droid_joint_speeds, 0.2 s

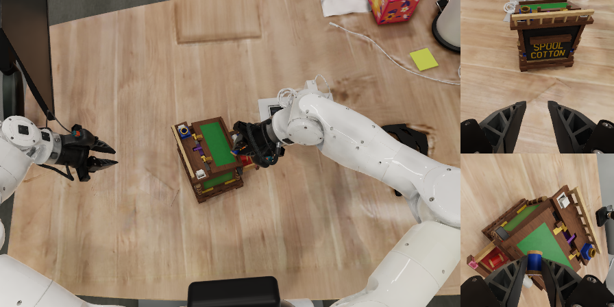R joints 6 -43 -13 -96 3 -27 46, 458 -42 201, 10 57 -82, 31 76 57, 16. L joints 139 43 -97 -76 -84 -18 -58, 459 290 190, 13 -63 -76, -98 -20 0, 26. Camera 16 -1 1169, 40 -2 -91, -7 -100 -1

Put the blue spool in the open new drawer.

[-0.04, -0.60, -0.04, 1.39, 1.14, 0.18, 0.76, 1.00, 0.00, 0.00, 0.00, 0.00, 0.00, 0.00, 0.00, 0.68]
